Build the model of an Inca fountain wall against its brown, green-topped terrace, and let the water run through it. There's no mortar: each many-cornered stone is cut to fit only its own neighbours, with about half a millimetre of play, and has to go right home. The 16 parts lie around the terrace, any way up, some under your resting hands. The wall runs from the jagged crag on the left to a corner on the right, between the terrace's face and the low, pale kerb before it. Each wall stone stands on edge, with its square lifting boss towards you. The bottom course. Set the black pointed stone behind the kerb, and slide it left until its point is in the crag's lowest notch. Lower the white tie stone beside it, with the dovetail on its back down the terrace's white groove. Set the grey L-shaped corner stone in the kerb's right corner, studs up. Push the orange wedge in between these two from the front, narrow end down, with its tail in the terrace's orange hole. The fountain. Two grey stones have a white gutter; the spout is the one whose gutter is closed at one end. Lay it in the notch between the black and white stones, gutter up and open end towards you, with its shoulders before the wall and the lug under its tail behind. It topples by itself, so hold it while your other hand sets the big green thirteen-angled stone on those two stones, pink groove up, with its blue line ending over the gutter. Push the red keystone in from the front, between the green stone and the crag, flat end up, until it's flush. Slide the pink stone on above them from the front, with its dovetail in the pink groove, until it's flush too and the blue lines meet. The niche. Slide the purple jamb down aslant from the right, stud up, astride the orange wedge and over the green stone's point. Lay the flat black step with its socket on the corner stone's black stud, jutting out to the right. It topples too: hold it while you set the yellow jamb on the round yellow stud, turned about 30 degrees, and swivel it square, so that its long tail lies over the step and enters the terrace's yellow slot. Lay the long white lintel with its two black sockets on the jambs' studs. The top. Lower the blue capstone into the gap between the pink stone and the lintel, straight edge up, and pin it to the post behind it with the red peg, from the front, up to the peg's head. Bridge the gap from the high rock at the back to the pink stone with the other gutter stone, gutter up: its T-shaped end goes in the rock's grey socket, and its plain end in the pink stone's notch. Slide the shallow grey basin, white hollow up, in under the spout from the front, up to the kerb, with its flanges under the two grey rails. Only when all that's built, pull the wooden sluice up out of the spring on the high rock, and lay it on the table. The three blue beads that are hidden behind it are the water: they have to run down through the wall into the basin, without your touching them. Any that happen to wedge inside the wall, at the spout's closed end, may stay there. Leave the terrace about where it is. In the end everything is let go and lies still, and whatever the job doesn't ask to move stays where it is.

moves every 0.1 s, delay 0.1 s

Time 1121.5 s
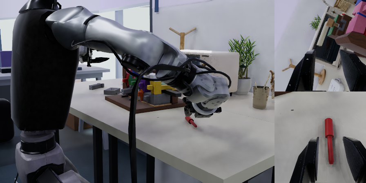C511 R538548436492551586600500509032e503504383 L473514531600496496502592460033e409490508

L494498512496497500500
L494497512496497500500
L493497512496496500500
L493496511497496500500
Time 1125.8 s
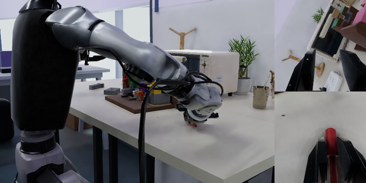C511 R538555446492550586600499509014e505509389 L470513536600497502503589454033e409492508

hold
R500494500 L500500494493504500500
R500488500 L500499489486507500500
R495475500496494499490 L502500478481510500500
R490464503493487496490 L505502469480511500500
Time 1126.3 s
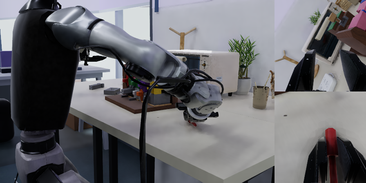C511 R537553445492551586600500510014e505507388 L470513534600498497500584445033e410492509

R491474502493488497490 L504503475486508500500
R481482501493489498490 L506503473488507500500
R477480501493489498490 L508505469489507501500
R474473502493487497490 L509507465488508501500
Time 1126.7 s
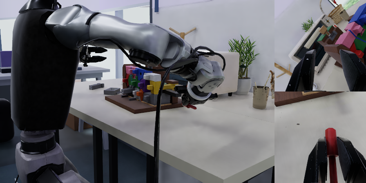C511 R534543446483557580597497523014e506499386 L472514525599497488494573432033e409491508

R471475504492487497490 L509510462488509502500
R468476504492487497490 L510510460488510502500
R466476504492487496490 L510511458488510503500
R476485502494492498490 L507508470491507502500
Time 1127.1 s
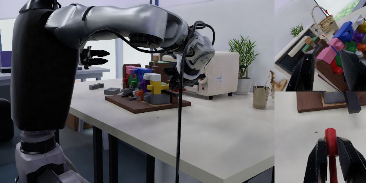C511 R524533448474564572593496538014e505491383 L475516513598497480486563423033e409490508

R477486503495492497490 L508507469491507502500
R474483504495490497490 L509508464490509502500
R468478506494487495490 L511510455488511502500
R479486503495492497490 L508507468492508501500e499511500
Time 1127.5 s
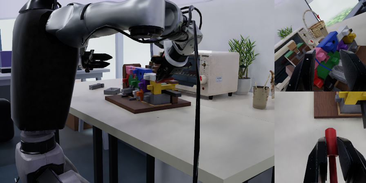C511 R515527450467569565587496549014e504487383 L478519503596496473479553418033e409491508

R480491503494492497490 L508507467493509502500e499512500
R479492504494491496490 L511504465492510501500
R474490506494488495490 L514501460489511500500
R477498506493487495490 L513505458488511501500
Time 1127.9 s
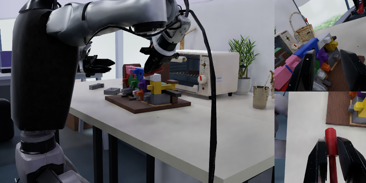C511 R505522452461574554579497561014e506485385 L481523490593496462467542415033e410496508

R480504506492486495490 L512507457487512502500
R486506505493488495490 L510507462489511502500
R494505502495494497490 L508506466489511503500
R500503500498498498490 L508504468489512503500
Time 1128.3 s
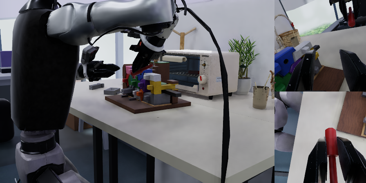C511 R499523454457579543570499571014e508485390 L484525479588493454458531415033e413502509

R502501500 L508503470489511503500
R502500501 L504501480493508501500
L503501483493507501500
L503500484493508501500
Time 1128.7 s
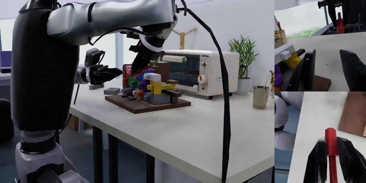C511 R499523454457580542569500572015e508485390 L487527471584492446448520417033e417506509

L504499482492509501500
L503499485493508501500
L502498486494507500500
L502497487493509501500
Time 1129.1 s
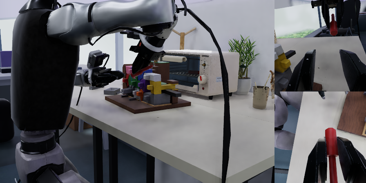C511 R499523454458580542569499572015e508485390 L488528467579490440441512420033e420509508

L502496487491511501500
L503496488490512501500e509511497
L502497491492508501500e506510497
L502495494496504499500
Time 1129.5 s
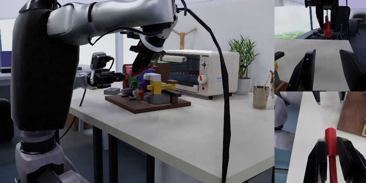C511 R499523454458580542569499572015e508485390 L489529464573486433432502426033e422512508

L501495496498502499500
L500495495499502498500
L500495495499502498500
L500495495499502498500
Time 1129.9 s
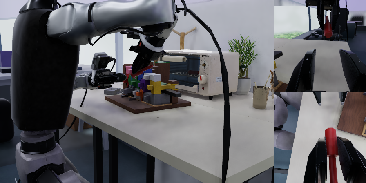C511 R499523454458580542569499572015e508485390 L489528464573485433432501426033e423512508

L500496495
L499497496
L499498497
hold
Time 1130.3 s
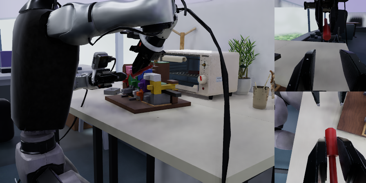C511 R499523454458580542569499572015e508485390 L489528463572484432432501427033e423513507

hold
hold
hold
hold
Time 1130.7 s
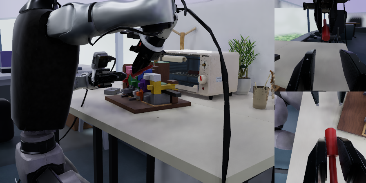C511 R499523454458580542569499572015e508485390 L489527463572484432431501427033e423513507

L507498494501500500500
L513497488502500501500
L513497487
L511499489
L510499491
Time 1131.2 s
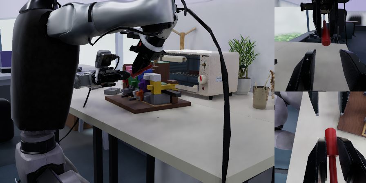C511 R499523454458580542569499572015e508485390 L493526459571485431431502428033e426513507

L510498492
L508498493
L505499496
L504499496
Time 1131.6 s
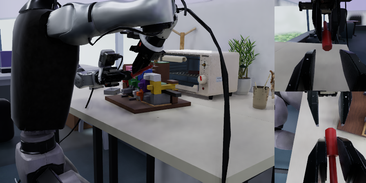C511 R499523454458580542569499572015e508485390 L496526456571486431431502428033e429514507

L505499496
L507498494
L506498496
L504499497
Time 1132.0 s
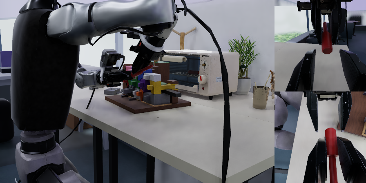C511 R499523454458580542569499572015e508485390 L497526455571486431431502428033e430515507

L502499499
hold
L501499500500500499473
L501499500500500499473
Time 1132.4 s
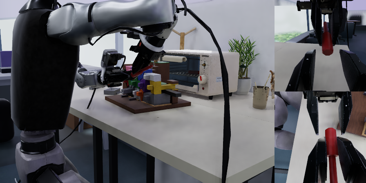C511 R499523454458580542569499572015e508485390 L498526454571486431431502428022e430515506

L501499500500500499485
L500499500500500500494
L500499500500500500494
L500499500500500500494
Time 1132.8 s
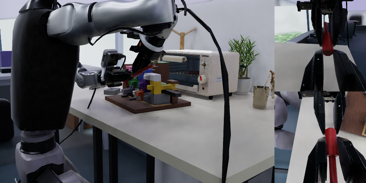C511 R499523454458580542569499572015e508485390 L498526454571486431431502428014e431515506

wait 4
R500500500499500500520
R500501500499500500520
R500501500500500500516
hold
hold
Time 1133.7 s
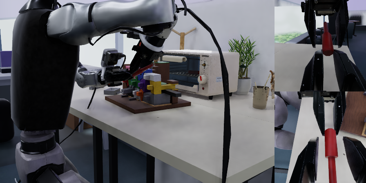C511 R499523454458580542569499572033e508485391 L498525454571486431431502428014e431515506

hold
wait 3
R502497498
R503493496
R508485493
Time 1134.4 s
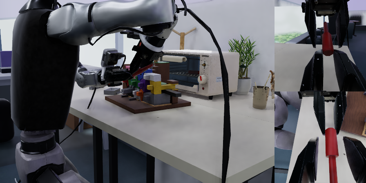C511 R499523453457580541569499572033e508484390 L498525454571486431431502428014e431515506

R511478491
R513474490 L498501503495495503490
R513473489 L497501506489490505490
R515470487502499499500 L494500508486488506490
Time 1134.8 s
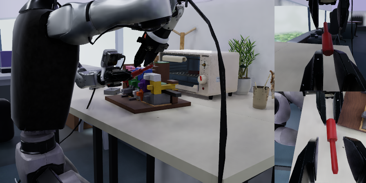C511 R503516449457580541569500572033e506482388 L497526455575485436435496424014e429516506

R516466485503499498500 L494498509486489506490
R514470487503499497500 L495497507489492505490
R510480492507495494500 L494499510488491505490
R506488495511490490500 L492500513486489506490
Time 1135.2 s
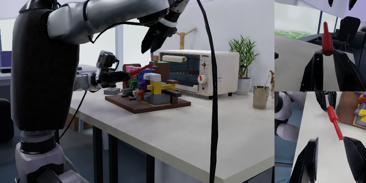C511 R507507445458580543568497573033e505480385 L496526458583482447444483419014e425517505

R505492496514488487500 L490501517484487508490
R504493498516487487500 L489500518484487508490
R504493499517487487500 L489501518484487508490
R503493499519487487500 L488502519483487507490
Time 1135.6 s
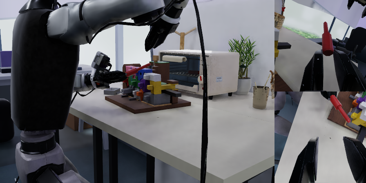C511 R509506443463579549557478579033e502480382 L493526464592482464460465415014e419518504

R503492499520489488500 L488502520483487507490
R502492500520489489500 L488503520483487508490
R503492500521490490500 L489503520484487508490
R503492499522490491500 L489503519483487508490e483499494
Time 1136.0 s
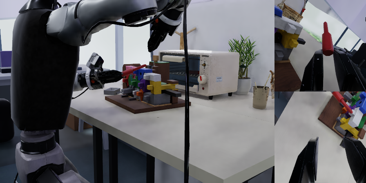C511 R510505441466573560542455579033e499481378 L489527472597485483478446419014e414518503

R503493498523492492500 L490503519483487508490e484499494
R503493498523492493500 L491502518483487508490
R503493497523493493500 L493501517484487507490
R504494497523494493500 L493503515484487508490
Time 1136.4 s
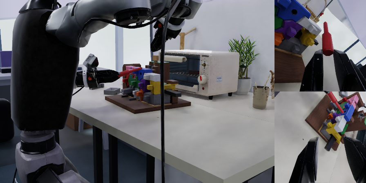C511 R512503440466559573529432568033e497481376 L486529479600493502497430429014e409517501

R504495496523495494500 L495503513484487508490
R504495496523496495500 L496503511483487508490
R504495496524496496500 L498502508483486508490
R504496495524497497500 L499503506483487508490
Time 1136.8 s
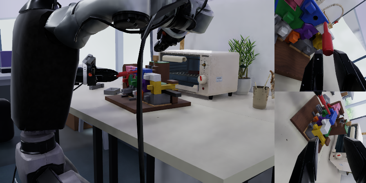C511 R513502439466540585521415549033e498484376 L485530484598505520515418444014e407518500

R504496494524498498500 L500501501489492505490
R505494493524499498500 L499499498496498502490
R505493494524500498500 L499499497
R507487494526501497500 L499499496
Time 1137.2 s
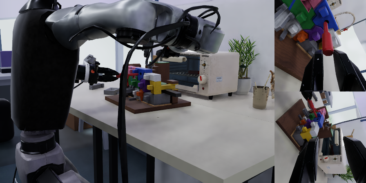C511 R514505437464518591521406527033e500492377 L485530486595513529525414456014e408521498

R510479494529504496500 L499499496
R511480491528506498500 L499499496
R510488489524507501500 L499499496
R509491489523507503500 L499500497
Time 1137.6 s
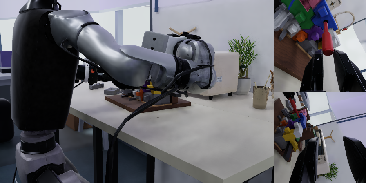C511 R516503435467490594522402497033e497511380 L485530486595513528525414456014e408521498

R509494489522508505500
R509496489521509506500
R509498488519510507500
R508500488518510509500
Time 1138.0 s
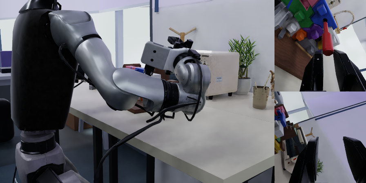C511 R519502432478464591527408470033e493523385 L485530485595513527524414456014e408521498

R508502488516511511500
R508503489514511513500
R509505489510511515500
R509505489508511515500e472520513
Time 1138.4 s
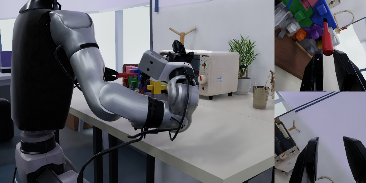C511 R523504428498445583533421449033e486530388 L485530485595513527524414456014e408521498

R509506490504511517500e471518511
R509505490502510518500
R508506491498508519500
R508506492498507520500
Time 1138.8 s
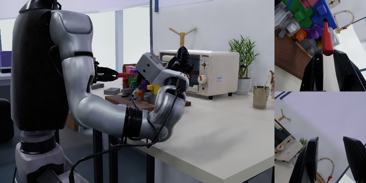C511 R526507423522442579542433439033e476536391 L485530485595513527524414456014e408521498

R507507493497506520500 Le505499503
R506507495496505520500 Le505499503
R505507496495504521500
R505507496495503521500 L499502501
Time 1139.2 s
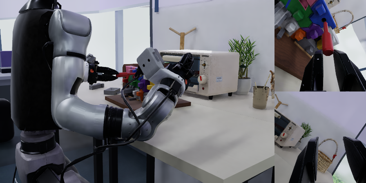C511 R529510420543454578552442437033e468536387 L485530485595513527524414456014e409520499

R505507496494502521500
R505506496494501521500
R504506497494501521500
R503506497495501521500
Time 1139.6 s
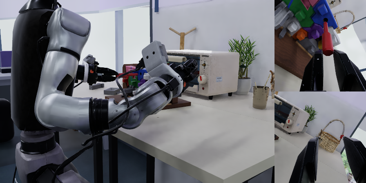C511 R531514417555473579563452439033e462533381 L484530485595513527525414456014e409521499

R503506497495501522500
R502507497495500522500
R502507497495500522500
R502507497495500522500
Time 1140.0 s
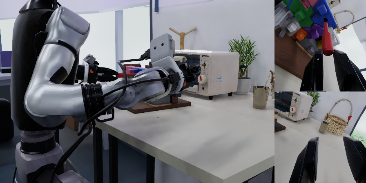C511 R533517415561494579573465441033e460527374 L484530485595513527525414456014e409521499

R501508497495501523500
R501508497495501523500
R500509496495501523500
R501509496494501523500 Le505499503
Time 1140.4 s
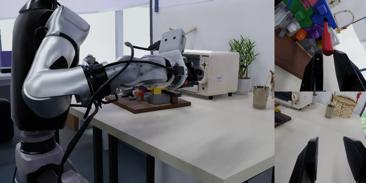C511 R535519414561515578579481442033e463520368 L484530485595513527524414456014e409520499

R500509496495502524500 Le505499503
R500509496495502524500
R499510495495503524500
R500511494495503524500
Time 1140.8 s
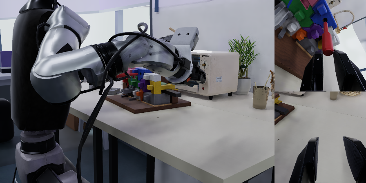C511 R535522413555536575581499442033e469513364 L484530485595513527525414456014e410520500

R500511494496504524500
R501510494496504523500
R501514494497503517500
R501516494498502510500
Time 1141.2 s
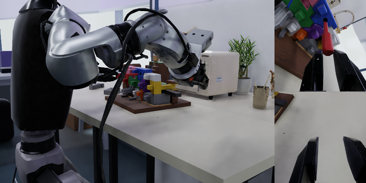C511 R536526411545555571576518438033e476506363 L484530485595513527525414456014e410520500

R500518495499501505500
R501514496499500503500
R501511497
R501510497
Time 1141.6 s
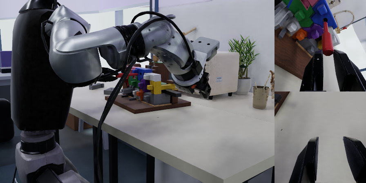C511 R537530409543557570575521437033e477506363 L484530485595513527525414456014e410520500

R500509498499500501500
R500510497
R500508498499500502500
R500506499 Le505499503
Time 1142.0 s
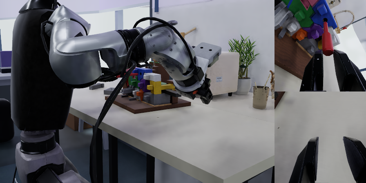C511 R537533408543558570574522436033e477506364 L484530485595513527524414456014e410520500

R499503500 Le505499503
R498501500
hold
hold
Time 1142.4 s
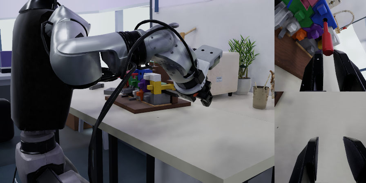C511 R537534408542558569574523436033e477507364 L484530485595513527525414456014e411520501

hold
hold
hold
hold
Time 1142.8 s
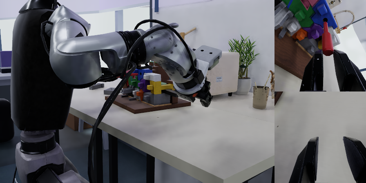C511 R537534408542559569574522436033e477506364 L484530485595513527525414456014e411520501

hold
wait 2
L503500502
L506500503
L507501503
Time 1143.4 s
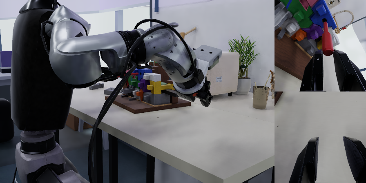C511 R537534408542559569574522436033e477506364 L485530485595512527524414455014e412520501

L504503502
L502502501
hold
hold
